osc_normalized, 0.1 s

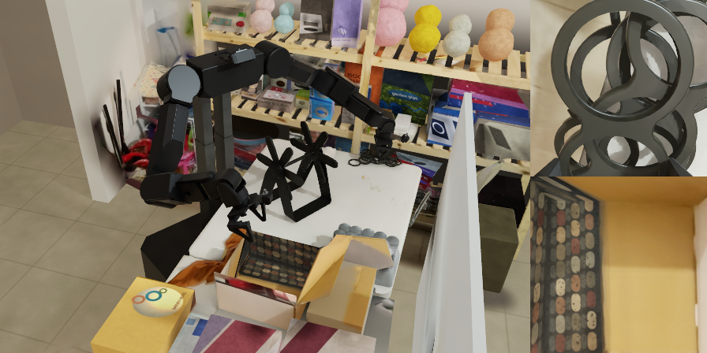R 625 -258 240, 43 26 -87, 52 -86 0, 99. L 364 622 42, -12 5 -99, 73 -67 -12, 51. Base. Camera 1568 -965 1233, -65 51 -56, 62 79 0

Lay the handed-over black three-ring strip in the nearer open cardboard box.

[0.000, 0.000, 0.000, 0.000, 0.000, 0.000, -0.98, -0.003, 0.003, 0.000, 0.002, 0.002, 0.007, 0.20, 0.000, 0.000, 0.000]
